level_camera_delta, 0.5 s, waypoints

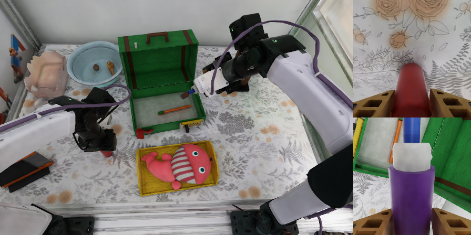R 133 487 398, -38 86 35, -49 -51 71, 33. L -203 649 237, 2 100 2, 100 -2 4, 32. Camera 702, 5 88 48, 100 -6 0

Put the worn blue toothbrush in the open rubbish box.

R500500500500500500490 L501477499501501498517
